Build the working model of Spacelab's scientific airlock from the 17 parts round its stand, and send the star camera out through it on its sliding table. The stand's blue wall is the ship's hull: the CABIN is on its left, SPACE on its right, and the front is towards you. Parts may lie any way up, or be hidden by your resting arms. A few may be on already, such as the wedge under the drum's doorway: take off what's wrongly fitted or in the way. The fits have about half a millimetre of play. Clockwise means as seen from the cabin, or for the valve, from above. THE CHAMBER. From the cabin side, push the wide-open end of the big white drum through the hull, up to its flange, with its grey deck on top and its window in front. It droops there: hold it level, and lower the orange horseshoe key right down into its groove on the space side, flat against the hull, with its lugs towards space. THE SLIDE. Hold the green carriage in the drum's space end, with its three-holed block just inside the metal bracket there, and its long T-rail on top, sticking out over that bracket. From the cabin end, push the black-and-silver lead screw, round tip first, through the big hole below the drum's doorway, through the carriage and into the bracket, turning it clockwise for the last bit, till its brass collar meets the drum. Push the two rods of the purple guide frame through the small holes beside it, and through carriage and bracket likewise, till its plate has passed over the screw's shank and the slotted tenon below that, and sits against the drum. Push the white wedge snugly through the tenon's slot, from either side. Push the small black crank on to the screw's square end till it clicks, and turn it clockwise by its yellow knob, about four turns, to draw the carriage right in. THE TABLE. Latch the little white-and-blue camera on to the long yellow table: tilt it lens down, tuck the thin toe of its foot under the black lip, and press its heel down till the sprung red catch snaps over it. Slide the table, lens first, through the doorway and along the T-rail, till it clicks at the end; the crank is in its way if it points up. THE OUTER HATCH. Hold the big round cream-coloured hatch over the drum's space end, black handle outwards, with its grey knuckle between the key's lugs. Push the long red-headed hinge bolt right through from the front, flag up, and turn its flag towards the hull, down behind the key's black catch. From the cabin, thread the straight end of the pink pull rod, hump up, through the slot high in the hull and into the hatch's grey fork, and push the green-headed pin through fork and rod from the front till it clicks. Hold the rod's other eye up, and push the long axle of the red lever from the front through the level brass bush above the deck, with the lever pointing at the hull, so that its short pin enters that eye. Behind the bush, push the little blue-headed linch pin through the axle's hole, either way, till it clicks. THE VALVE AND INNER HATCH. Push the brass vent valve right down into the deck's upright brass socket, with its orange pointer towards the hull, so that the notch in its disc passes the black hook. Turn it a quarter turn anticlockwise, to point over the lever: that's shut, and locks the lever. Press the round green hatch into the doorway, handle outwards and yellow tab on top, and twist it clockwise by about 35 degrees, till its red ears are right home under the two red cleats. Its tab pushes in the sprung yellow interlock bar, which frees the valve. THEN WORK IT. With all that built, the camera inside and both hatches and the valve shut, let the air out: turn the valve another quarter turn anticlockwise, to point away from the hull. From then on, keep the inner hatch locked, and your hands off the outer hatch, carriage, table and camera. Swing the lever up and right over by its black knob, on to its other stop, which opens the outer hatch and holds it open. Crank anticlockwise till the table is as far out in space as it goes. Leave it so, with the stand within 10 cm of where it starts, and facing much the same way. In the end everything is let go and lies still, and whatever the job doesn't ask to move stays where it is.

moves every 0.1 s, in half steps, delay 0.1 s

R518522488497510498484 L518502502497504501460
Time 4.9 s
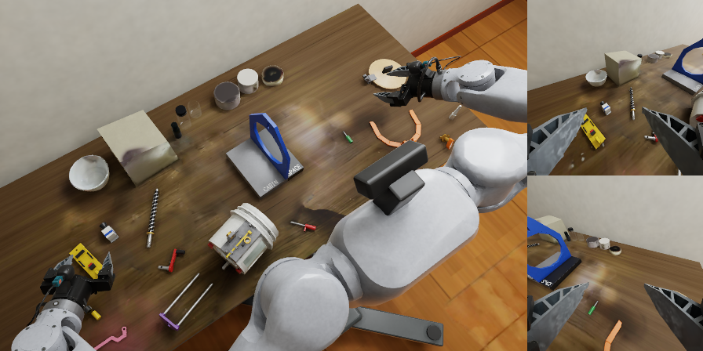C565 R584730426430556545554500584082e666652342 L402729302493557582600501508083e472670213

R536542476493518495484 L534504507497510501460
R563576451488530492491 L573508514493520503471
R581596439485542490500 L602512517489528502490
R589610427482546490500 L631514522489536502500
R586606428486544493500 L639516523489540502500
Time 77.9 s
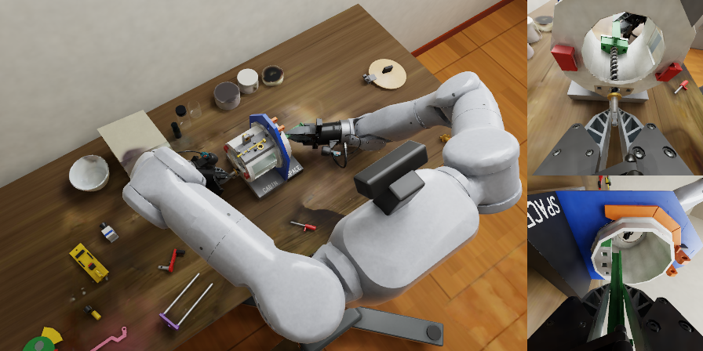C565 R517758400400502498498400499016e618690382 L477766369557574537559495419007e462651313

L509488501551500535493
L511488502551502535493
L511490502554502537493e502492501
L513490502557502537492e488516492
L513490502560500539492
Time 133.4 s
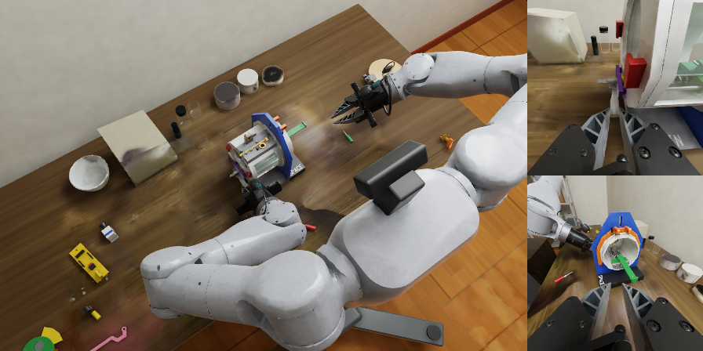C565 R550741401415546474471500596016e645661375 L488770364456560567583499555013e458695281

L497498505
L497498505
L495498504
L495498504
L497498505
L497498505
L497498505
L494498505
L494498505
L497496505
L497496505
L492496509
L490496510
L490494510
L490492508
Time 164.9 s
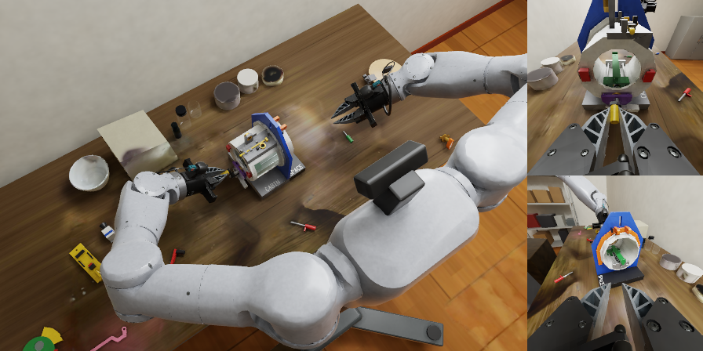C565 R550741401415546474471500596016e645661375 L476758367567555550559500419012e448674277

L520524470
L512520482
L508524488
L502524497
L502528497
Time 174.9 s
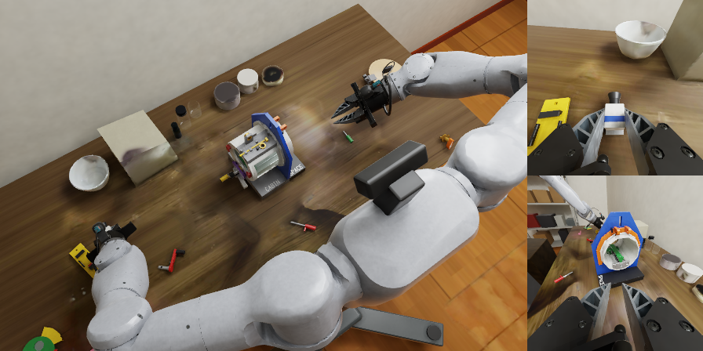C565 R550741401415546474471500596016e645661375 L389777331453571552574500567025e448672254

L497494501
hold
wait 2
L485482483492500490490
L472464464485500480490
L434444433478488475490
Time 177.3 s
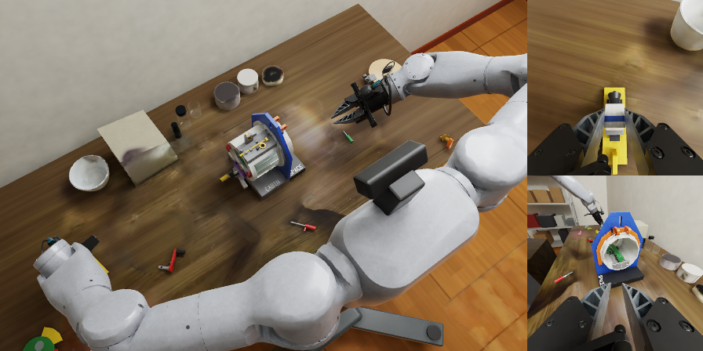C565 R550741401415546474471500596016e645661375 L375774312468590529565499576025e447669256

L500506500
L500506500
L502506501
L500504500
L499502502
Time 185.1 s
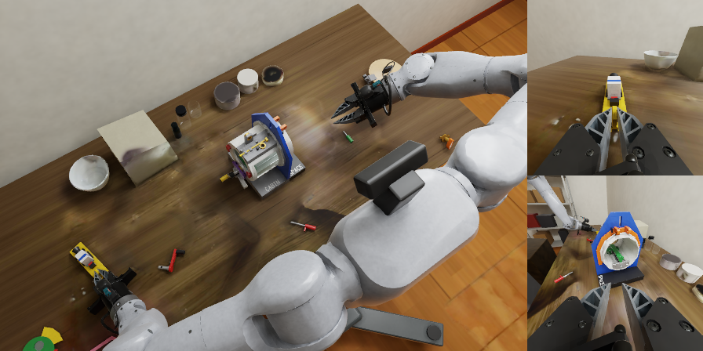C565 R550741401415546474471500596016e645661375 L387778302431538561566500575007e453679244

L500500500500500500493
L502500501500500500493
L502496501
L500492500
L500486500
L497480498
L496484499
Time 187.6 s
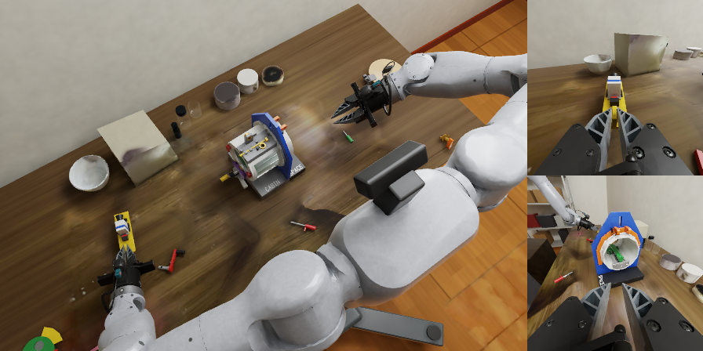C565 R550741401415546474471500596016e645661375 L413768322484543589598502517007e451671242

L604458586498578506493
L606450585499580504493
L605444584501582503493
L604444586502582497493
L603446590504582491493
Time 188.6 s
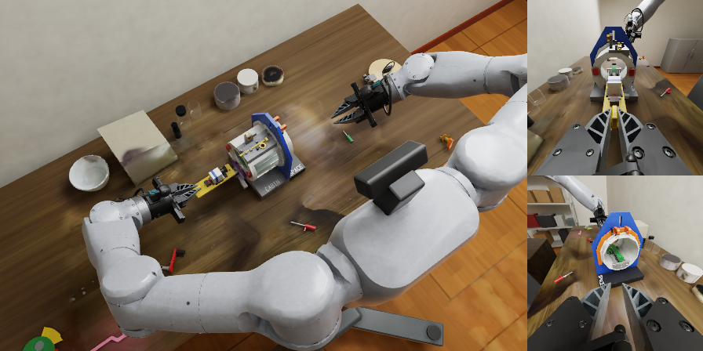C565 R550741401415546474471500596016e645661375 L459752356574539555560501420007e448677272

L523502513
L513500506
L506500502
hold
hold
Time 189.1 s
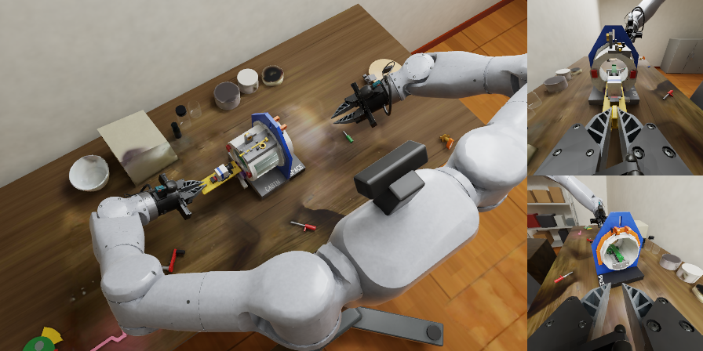C565 R550741401415546474471500596016e645661375 L462752357574539555559500419007e448677273

L505500503
L509500508
L510500507
L512500508
L512500508
L510500507
L508500506
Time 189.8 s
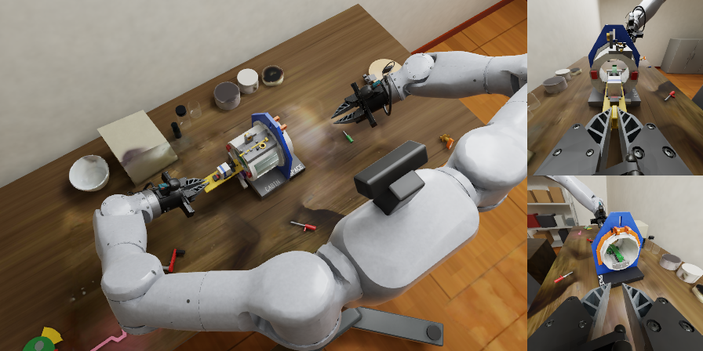C565 R550741401415546474471500596016e645661375 L464752359574539555559500419007e448677273

L510502507
L512502508
L511502505
L509502504
L507500505
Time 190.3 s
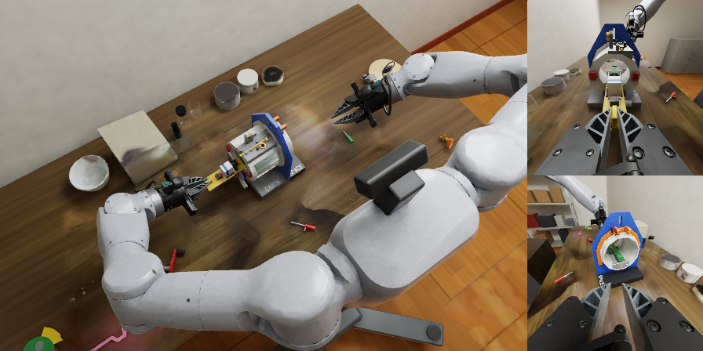C565 R550741401415546474471500596016e645661375 L466753360574539555559500419007e448677274

L505500503
hold
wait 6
L503500502
L505500503
L507500505
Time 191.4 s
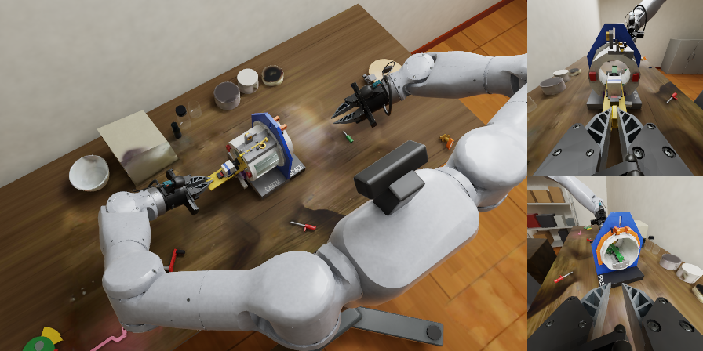C565 R550741401415546474471500596016e645661375 L467753361574539555559500419007e448677274

L507498505
L508498506
L508498506
L510500507
L507500505
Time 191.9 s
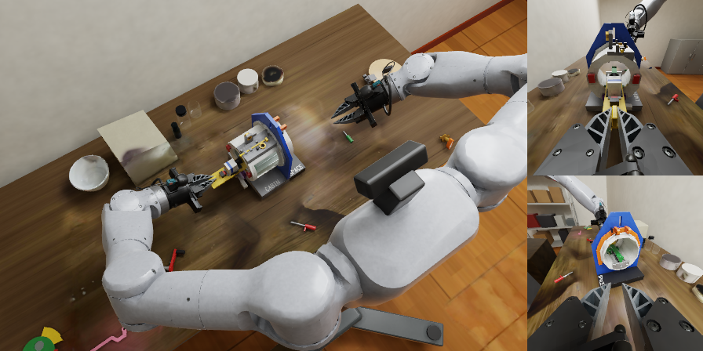C565 R550741401415546474471500596016e645661375 L469753362574539555559500419007e448677274

L507498505
L507498505
L507500505
L505500503
L503500502
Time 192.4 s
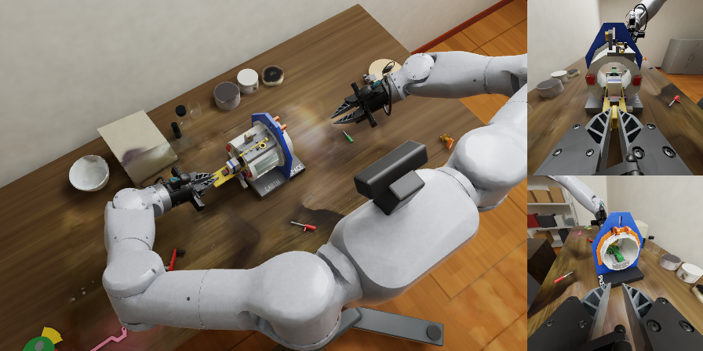C565 R550741401415546474471500596016e645661375 L470753363574539555559500419007e448677275

hold
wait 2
L503498502
L507498505
L508498506
L510498507
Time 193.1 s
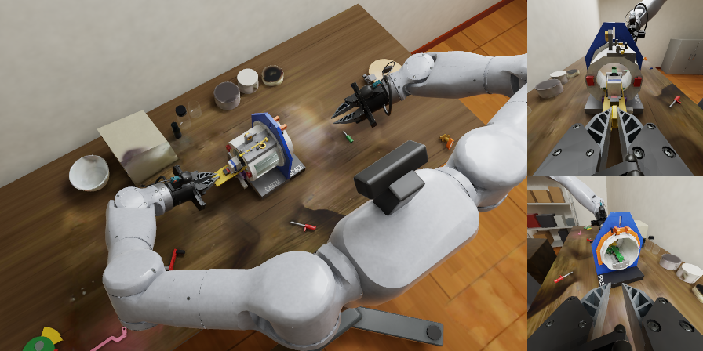C565 R550741401415546474471500596016e645661375 L471753364574539555559500419007e448677275

L512498508
L513498509
L513500509
L510500507
L508498506
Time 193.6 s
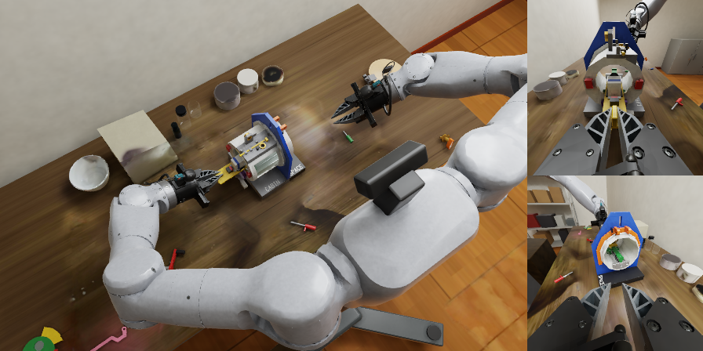C565 R550741401415546474471500596016e645661375 L473753366574539555559500419007e448677276

L510498507
L512498508
L510500507
L510500507
L511498505
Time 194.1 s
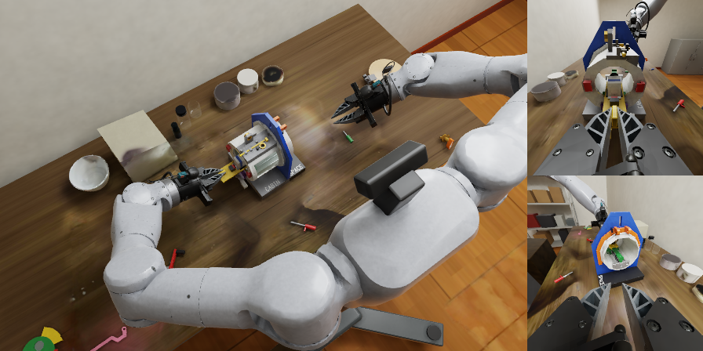C565 R550741401415546474471500596016e645661375 L475753367574539555559500419007e449677276

L513498506
L507498505
L508498506
L512500508
L513500509
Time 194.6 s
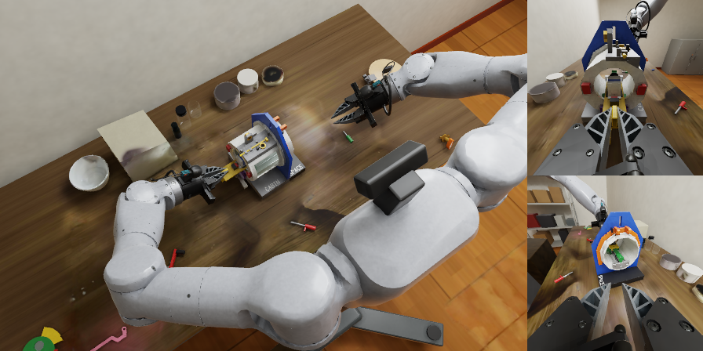C565 R550741401415546474471500596016e645661375 L477753368574539555559500420007e449677277

L508498506
L508498506
L510498507
L513500509
L509500504
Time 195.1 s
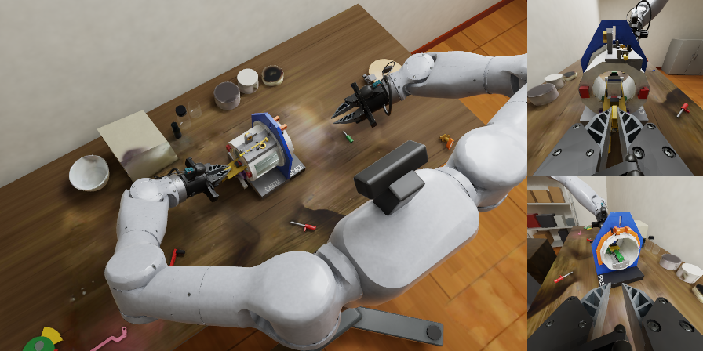C565 R550741401415546474471500596016e645661375 L479753370574539555559500420007e449677278

L509498504
L510498507
L512498508
L508500506
L508500506
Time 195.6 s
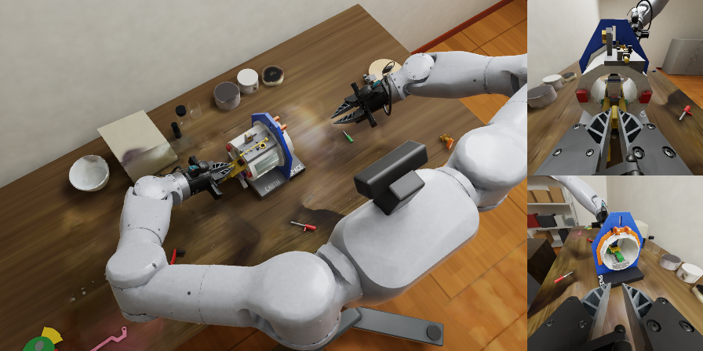C565 R550741401415546474471500596016e645661375 L481753371574539555559500420007e449677278

L510500507
L512498508
L509498504
L509498504
L510500507
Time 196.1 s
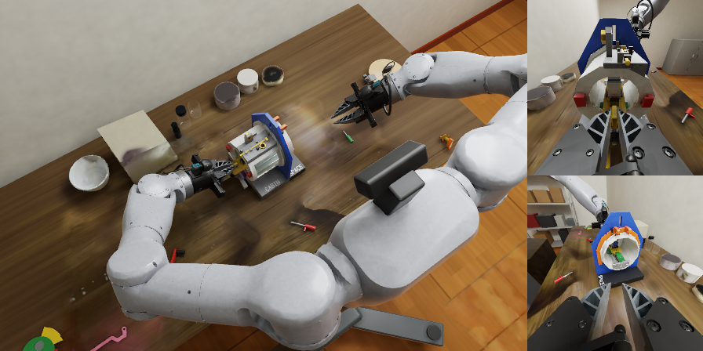C565 R550741401415546474471500596016e645661375 L483753373574539555560500420007e449678279

L512500508
L508498506
L508498506
L510498507
L513500506
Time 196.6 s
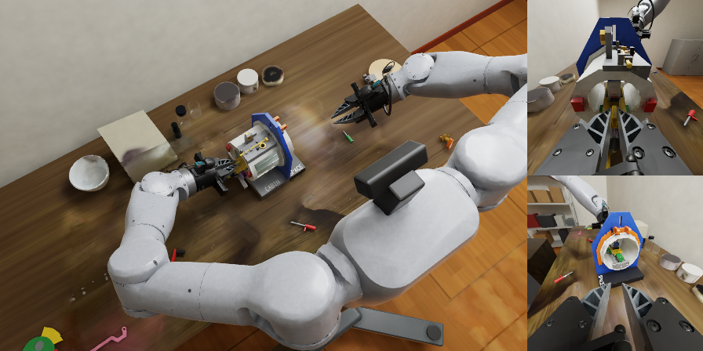C565 R550741401415546474471500596016e645661375 L485753374574539555559500420007e449678280

L509500504
L508498506
L510498507
L512500508
L508500506
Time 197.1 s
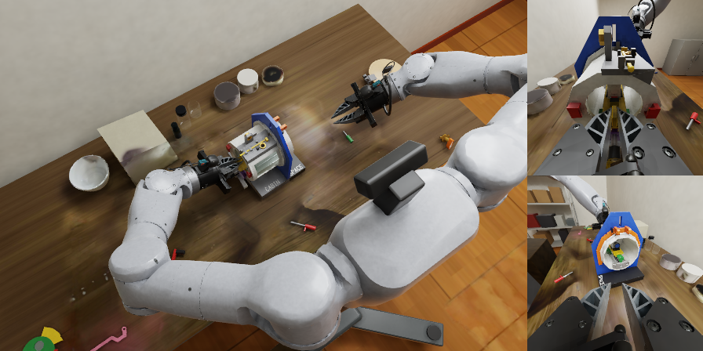C565 R550741401415546474471500596016e645661375 L487753376574539555559500420007e450678281

L509500504
L510498507
L508498506
L508500503
L506500502
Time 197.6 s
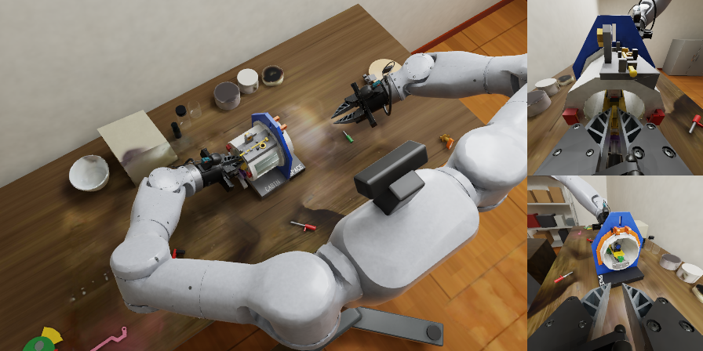C565 R550741401415546474471500596016e645661375 L489753377574539555559500420007e450678282

L503498502
L502498501
L502500501
hold
L505500503
L508500506501502498493
L510500507
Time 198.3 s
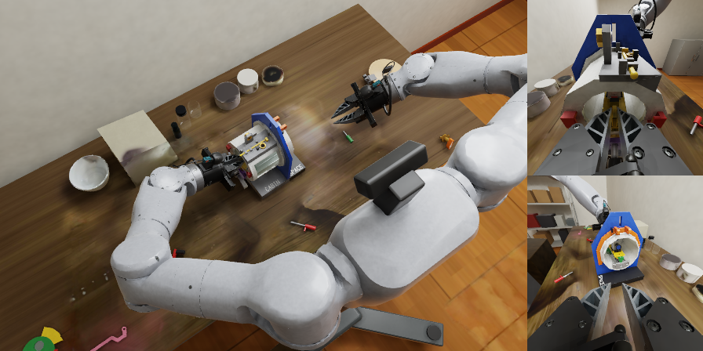C565 R550741401415546474471500596016e645661375 L489753378574539554559500419007e450678283

L510500507
L511498505
L511498505
L508500503
L504500501
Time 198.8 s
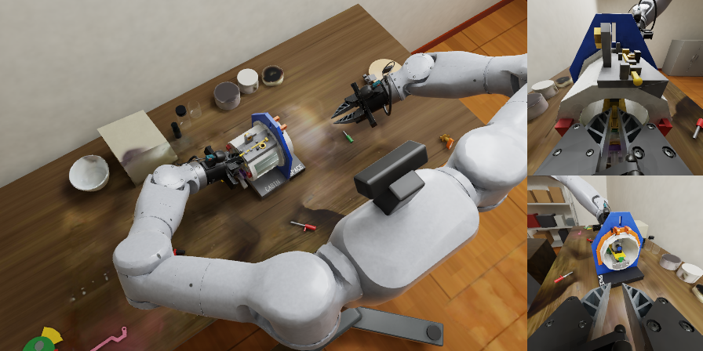C565 R550741401415546474471500596016e645661375 L491753379575539554559500419007e450679284

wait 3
L502498501500500500514
L502500501500500500513
L500500500500500500510
L496500499
L496502499
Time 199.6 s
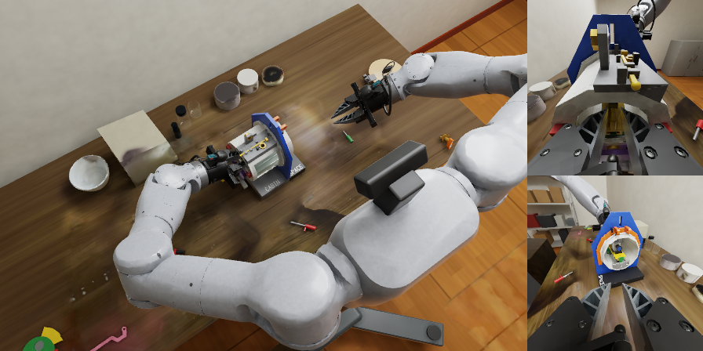C565 R550741401415546474471500596016e645661375 L492753379575538554558500419019e450679284

L496502499
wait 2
R510504514507500493524 L492498497
R518510527515500486524 L490496493
R538516558526500472512 L482490488
R557524580537500460500 L476486481
R570526606546498451500 L470484477
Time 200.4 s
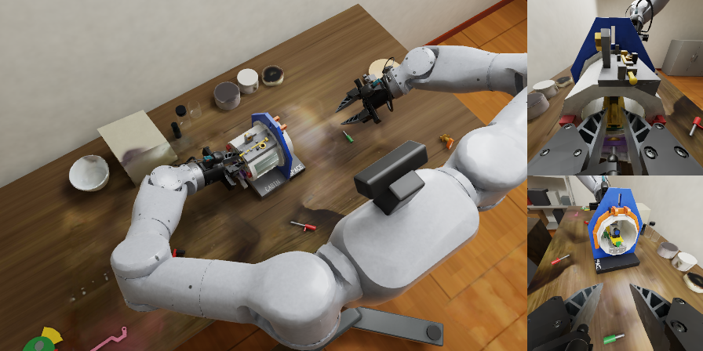C565 R559747411428567483468490594039e646659375 L488751376575539554559500419019e449677281

R578530616548496444500 L468484473501502503500
R578530619546494440500 L468498451500510514519
R573530616543490437500 L471512429499516523519
R574532614538488434500 L498528407498526538510
R574534611535488432500 L525538393498534549500
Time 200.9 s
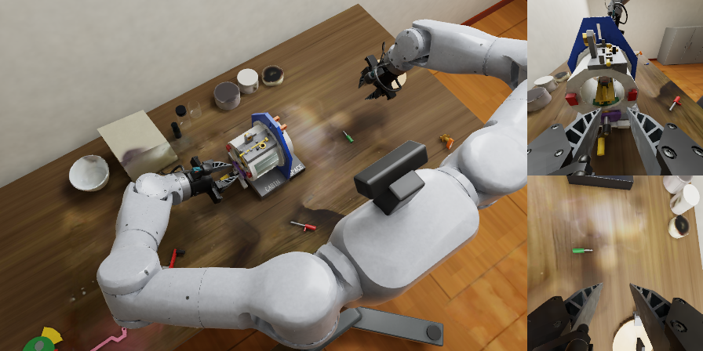C565 R582756441478596514451476584039e639658380 L482754361572553545548509413037e447671274

R574536611531486429500 L573536404498536552500
R573538609528486427500 L602534422500536553500
R567538597520488431500 L632530438499540555500
R558536586516490438500 L639532450495540560500
R539528560512492455500 L648530458490542561500
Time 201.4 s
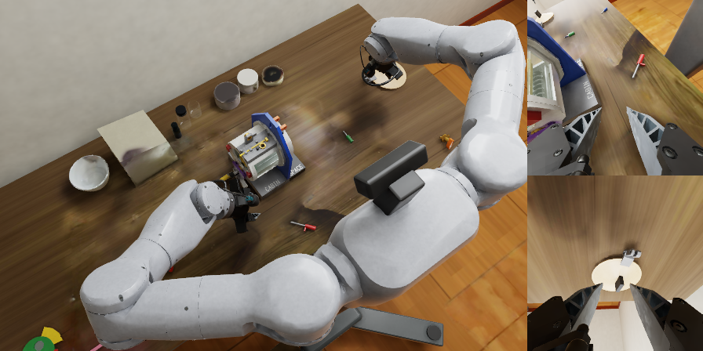C565 R603764469533587537434494575039e617661391 L504766342542588523509521403037e449666276

R522522535506494470500 L650532462486542566500
R509512516502496487500 L645526469484540559500
R501506503 L642522469480536550500
L607516481486524534500
L573510489492516519500
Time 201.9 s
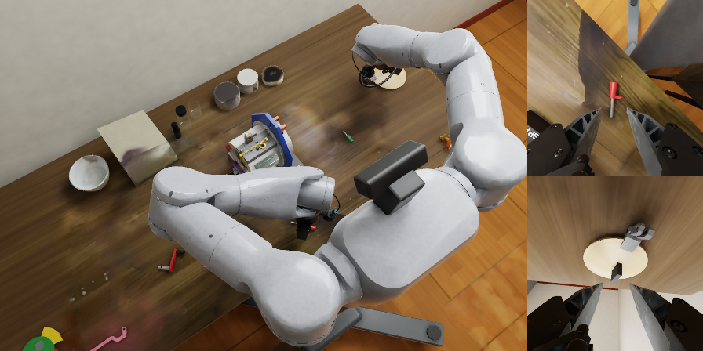C565 R606767473543581540431500573039e606667392 L535772335498600503475503403037e465671315

L533506494494508508500
L511502498
hold
hold
hold
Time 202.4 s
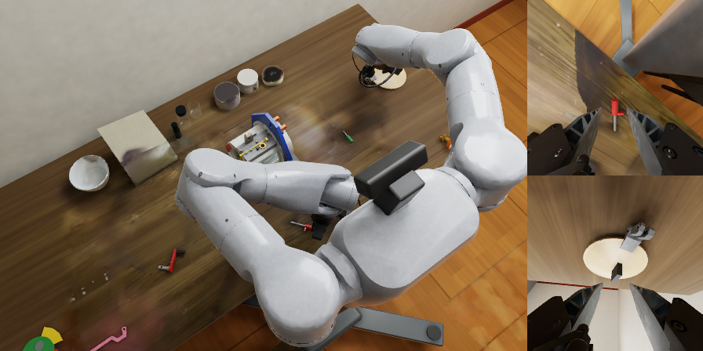C565 R606767473543581541431500573039e606668392 L539773335495600501472499404037e475673323

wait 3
R502502501500502500495 L501502498500500500490
R502506501500502500495 L500506500500500500490
R502512504 L498512499500500500495
R504516505498502499500 L498516499
R505518506498504499500 L498518499
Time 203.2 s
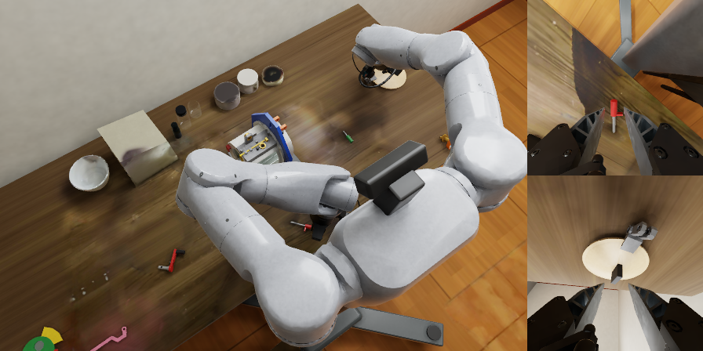C565 R607769474544581540432501573035e604670392 L538775334494600501472499404028e475674323

R504518505 L499520502499500497500
R504518505499504502500 L499520502
R505518506 L496520502e504496505
R505518506500504500500 L497518501501502498500e507494507
R505520503 L496516502
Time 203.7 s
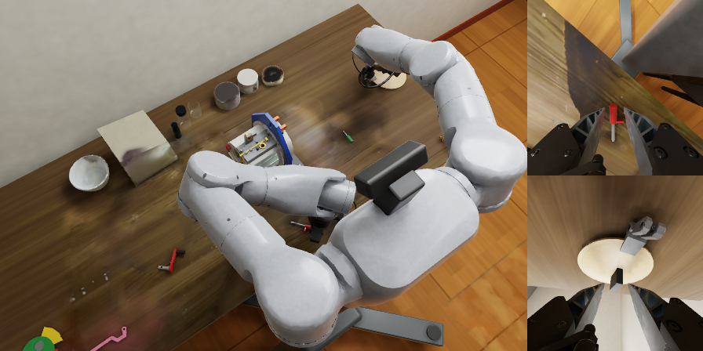C565 R608773476545581538434501575035e599676391 L538780335496600500472499404028e475675323

R501516503498504499500 L497512501
R502510501 L500510500
R499506502500502500465 L500506500498500499472
R500504500499502502465 L500502500500500500472
R498500499500500500480 L500500500500500500485
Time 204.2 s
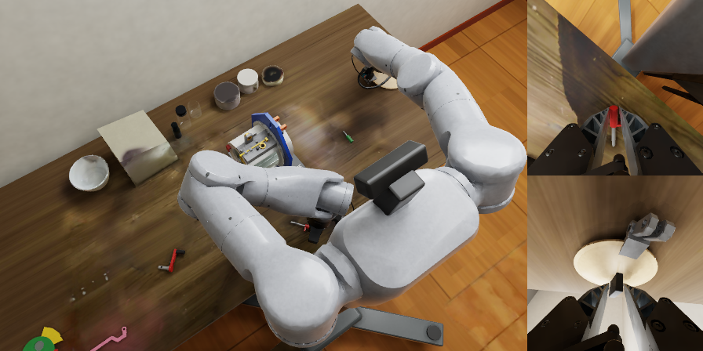C565 R609775476546581537435502576010e595682389 L537782335496600500472499404011e476675323

R499500497500500500491e505494503 L502500501500500500489
R499500497499500502491 L502500501500500500489
R500500500501502503491 L500500500500500500489
R500496500 L500496500
R500492500 L500492500
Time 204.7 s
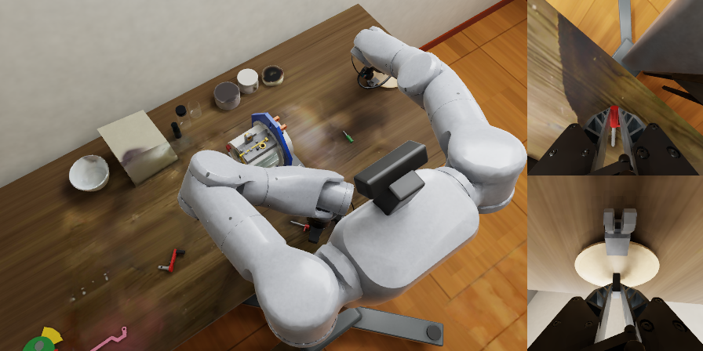C565 R609775476545581537435502576010e595681389 L537782335496600500471499404011e476675324

R500486500 L500484500
R503478502 L500480500e502474508
R505482503 L501488503e502480508
R507490505 L499496504
R503494502
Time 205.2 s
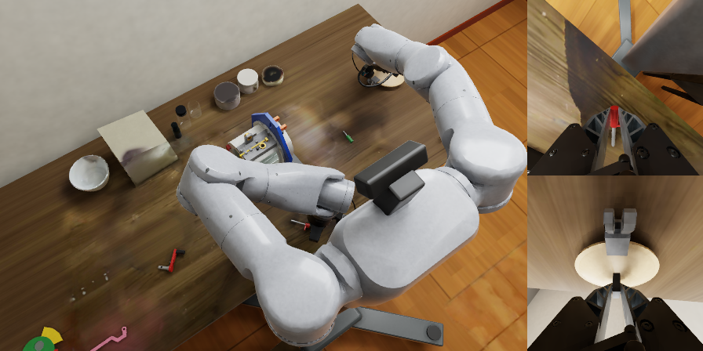C565 R608773476545582536435502576010e598678391 L538779335496600500472499404011e476672324

R503496502
R503496502
R505496503
R503496502
hold
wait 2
